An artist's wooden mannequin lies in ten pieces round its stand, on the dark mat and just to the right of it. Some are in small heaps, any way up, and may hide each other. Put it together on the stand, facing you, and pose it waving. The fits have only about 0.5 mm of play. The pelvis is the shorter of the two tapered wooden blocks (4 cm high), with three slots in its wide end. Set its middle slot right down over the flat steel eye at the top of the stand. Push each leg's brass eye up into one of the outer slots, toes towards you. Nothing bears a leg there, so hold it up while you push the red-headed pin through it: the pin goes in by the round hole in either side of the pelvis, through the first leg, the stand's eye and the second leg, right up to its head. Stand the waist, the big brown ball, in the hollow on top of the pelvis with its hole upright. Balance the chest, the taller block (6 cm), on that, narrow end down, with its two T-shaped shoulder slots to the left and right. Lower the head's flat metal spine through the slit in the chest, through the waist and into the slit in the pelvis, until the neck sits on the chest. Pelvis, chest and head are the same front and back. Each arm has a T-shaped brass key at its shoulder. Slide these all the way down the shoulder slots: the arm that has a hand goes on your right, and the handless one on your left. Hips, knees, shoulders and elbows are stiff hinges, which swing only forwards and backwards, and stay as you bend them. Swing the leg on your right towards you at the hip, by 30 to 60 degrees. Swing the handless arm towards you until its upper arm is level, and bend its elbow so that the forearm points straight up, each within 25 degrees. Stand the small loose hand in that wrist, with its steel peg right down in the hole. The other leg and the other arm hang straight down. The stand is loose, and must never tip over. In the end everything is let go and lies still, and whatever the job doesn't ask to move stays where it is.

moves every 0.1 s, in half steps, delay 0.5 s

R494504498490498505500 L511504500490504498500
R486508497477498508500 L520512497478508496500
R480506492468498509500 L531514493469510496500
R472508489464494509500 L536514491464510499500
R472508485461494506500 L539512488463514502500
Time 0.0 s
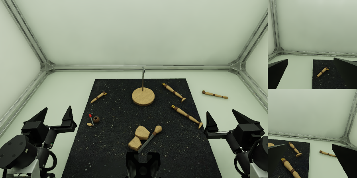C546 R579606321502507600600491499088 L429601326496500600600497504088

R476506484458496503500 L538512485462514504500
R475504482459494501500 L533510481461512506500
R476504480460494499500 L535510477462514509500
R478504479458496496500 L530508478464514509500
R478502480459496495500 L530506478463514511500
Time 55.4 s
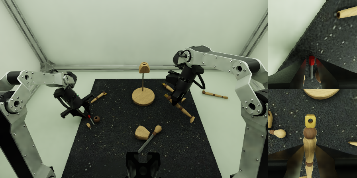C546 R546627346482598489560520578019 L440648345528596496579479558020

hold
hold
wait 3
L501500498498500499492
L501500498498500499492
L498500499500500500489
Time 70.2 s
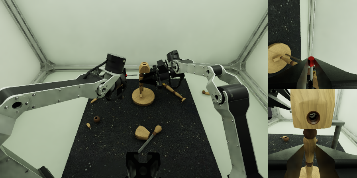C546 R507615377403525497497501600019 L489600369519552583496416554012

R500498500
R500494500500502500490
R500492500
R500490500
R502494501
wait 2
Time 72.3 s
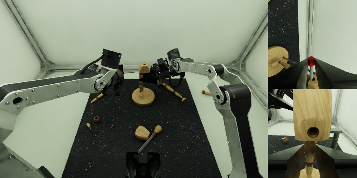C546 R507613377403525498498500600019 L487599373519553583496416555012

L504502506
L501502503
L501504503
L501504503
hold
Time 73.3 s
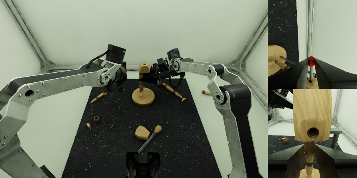C546 R507613377403525498498500600019 L489599376519555581497418557012

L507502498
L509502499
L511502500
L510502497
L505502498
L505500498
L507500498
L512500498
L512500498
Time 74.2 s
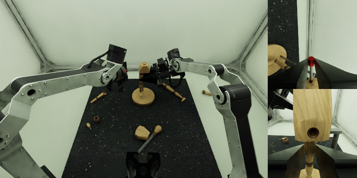C546 R507613377403525498498500600019 L491600377519556581497418557012

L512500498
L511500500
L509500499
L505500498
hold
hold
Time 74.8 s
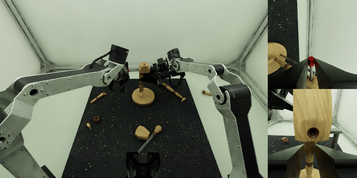C546 R507613377403525498498500600019 L492600377519556581496418557012

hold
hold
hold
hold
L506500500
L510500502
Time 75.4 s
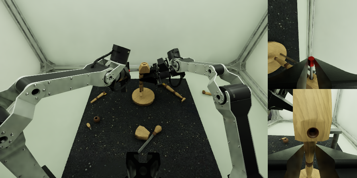C546 R507613377403525498498500600019 L493600376519555581497418557012

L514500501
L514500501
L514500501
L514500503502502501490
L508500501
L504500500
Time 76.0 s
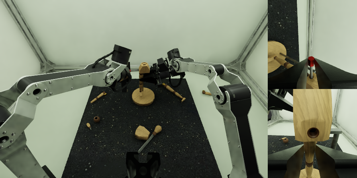C546 R507613377403525498498500600019 L494600377519555581497418557012

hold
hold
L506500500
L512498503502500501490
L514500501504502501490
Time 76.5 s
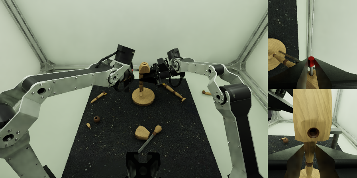C546 R507613377403525498498500600019 L496600377519555581497418557012

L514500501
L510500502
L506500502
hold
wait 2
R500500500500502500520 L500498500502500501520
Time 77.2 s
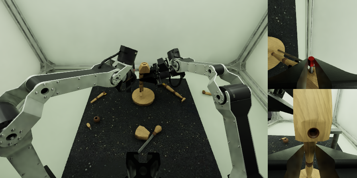C546 R507613377403525498498500600019 L499600377519554582497417555012

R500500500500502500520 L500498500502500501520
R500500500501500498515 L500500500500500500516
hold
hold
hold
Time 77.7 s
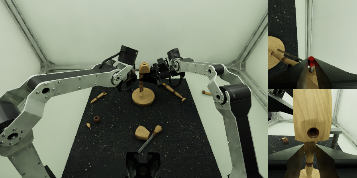C546 R507613377403525498498500600023 L499600377519554582498417555015

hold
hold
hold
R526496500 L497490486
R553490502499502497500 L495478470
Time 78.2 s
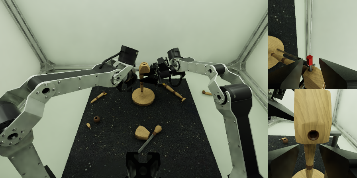C546 R507612377403525499498500600038 L499599377520553582498416555031

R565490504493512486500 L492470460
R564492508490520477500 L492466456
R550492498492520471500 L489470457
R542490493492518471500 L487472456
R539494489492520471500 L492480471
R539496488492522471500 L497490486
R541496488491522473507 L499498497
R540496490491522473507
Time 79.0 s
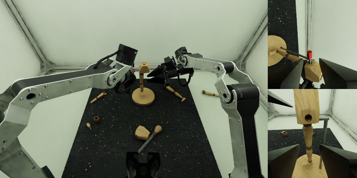C546 R519614378409540506509505599038 L497595369519554582498417555031

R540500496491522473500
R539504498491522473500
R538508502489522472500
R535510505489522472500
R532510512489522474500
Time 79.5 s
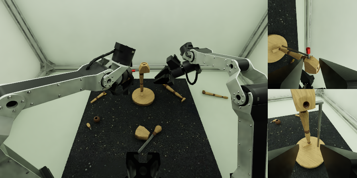C546 R528616376424563516528509595044 L497591366520553583498416554031

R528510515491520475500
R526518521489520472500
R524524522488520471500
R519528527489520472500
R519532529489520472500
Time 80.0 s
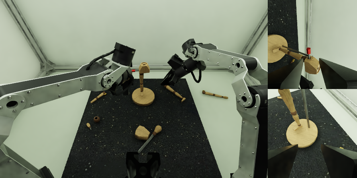C546 R538620377444580522548509588044 L496591366520553582497416554031

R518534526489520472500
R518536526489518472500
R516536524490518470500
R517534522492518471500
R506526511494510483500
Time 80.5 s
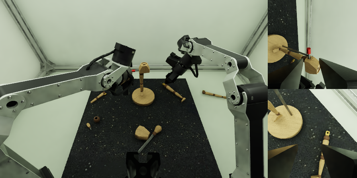C546 R546624383473594523567500575044 L496592366520553582497416554031

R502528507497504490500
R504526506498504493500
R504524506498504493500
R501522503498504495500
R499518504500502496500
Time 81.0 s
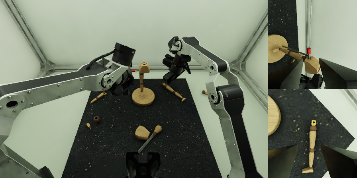C546 R552630387499598519576488564044 L496592366520553582497416555031

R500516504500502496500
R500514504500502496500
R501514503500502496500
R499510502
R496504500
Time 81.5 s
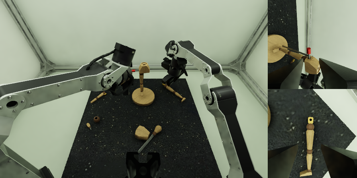C546 R553635388505598518577485562044 L496592366520553582497416555031

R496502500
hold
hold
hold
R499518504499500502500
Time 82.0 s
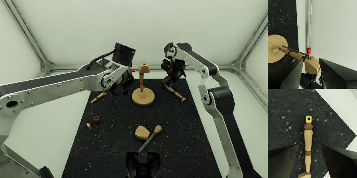C546 R554637389508598518578483561044 L496592366520553582497416555031

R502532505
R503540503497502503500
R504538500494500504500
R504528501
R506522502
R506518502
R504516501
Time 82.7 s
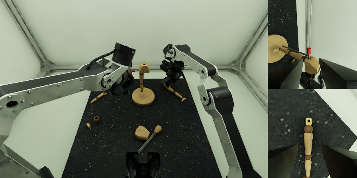C546 R553641390507598518578483561044 L496592366520553582497416555031

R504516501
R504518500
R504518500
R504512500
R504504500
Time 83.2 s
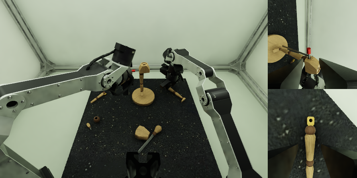C546 R553646391506598517578484560044 L496592366520553582497416555031

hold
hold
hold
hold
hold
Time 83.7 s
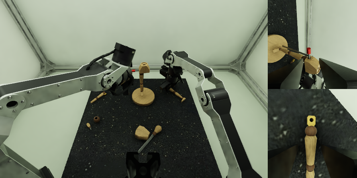C546 R553649391507598517578484560044 L496592366520553582497416555031

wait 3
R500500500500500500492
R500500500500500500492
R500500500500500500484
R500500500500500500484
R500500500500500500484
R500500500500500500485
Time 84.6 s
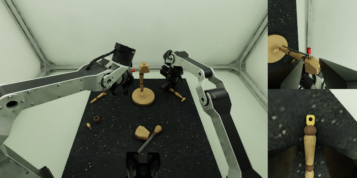C546 R554649391506598517578485561042 L496592366520553582497416555031

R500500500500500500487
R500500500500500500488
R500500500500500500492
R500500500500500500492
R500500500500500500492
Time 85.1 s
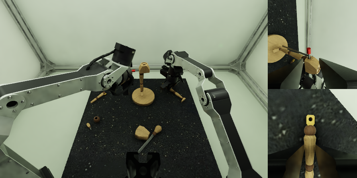C546 R554649391506598517578485561019 L496592366520553582497416555031

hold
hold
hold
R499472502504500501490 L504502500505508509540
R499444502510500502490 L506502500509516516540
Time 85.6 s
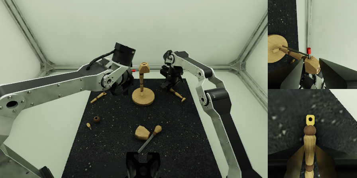C546 R554649391506598517578485561019 L496592366520553582497416555031

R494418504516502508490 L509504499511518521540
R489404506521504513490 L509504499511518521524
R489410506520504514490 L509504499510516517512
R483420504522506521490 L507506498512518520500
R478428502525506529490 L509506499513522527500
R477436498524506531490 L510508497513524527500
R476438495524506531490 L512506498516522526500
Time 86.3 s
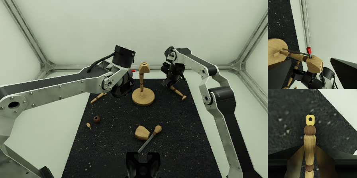C546 R553639391502597523579485559019 L498592366522550584515414548085

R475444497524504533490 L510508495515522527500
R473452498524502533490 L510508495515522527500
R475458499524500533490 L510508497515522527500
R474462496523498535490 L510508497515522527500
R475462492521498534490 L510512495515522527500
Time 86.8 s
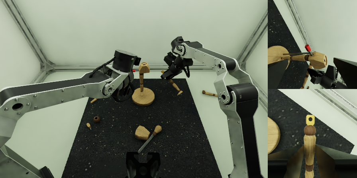C546 R547625392481590540584494554019 L500594366526546585541415533087

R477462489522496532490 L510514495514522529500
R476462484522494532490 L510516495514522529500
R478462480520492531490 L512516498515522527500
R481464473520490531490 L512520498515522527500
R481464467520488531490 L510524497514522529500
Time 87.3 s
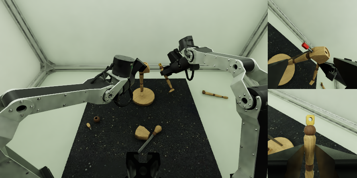C546 R539617393456571555583509555019 L502595366530541586565425512087

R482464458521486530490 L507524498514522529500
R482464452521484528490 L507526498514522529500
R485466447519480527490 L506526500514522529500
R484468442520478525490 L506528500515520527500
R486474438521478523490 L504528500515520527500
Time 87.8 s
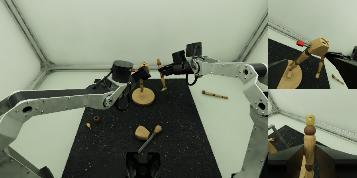C546 R533609389436548561575520563019 L504598365536537585581442491087

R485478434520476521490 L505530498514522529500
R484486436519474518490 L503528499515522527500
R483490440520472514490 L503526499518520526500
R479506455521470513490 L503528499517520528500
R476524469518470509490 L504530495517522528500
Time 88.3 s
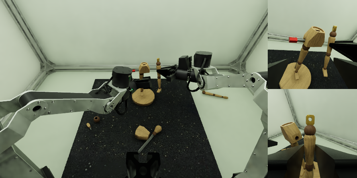C546 R528600376417517552555522580019 L507604364544535583589470466087

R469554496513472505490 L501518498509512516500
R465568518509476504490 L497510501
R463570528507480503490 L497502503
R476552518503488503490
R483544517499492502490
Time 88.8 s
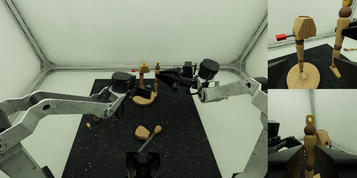C546 R523596362405497531530510595019 L509609363550534579585498447087

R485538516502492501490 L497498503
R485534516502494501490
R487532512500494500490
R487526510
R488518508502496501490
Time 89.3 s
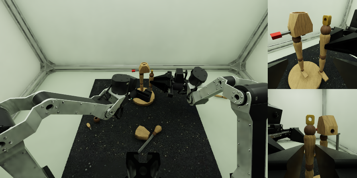C546 R518608366402493517517504598019 L509611363551535579584500446087

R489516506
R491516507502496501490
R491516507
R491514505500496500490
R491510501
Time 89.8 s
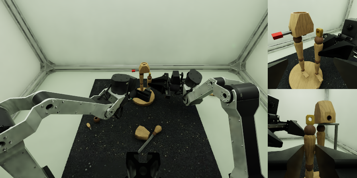C546 R517613369401493514514502599019 L509611363550535579584501446087

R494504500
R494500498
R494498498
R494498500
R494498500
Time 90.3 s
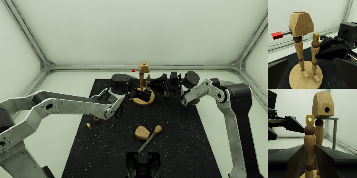C546 R516616371401493512512501599019 L509611363550535579584501446087

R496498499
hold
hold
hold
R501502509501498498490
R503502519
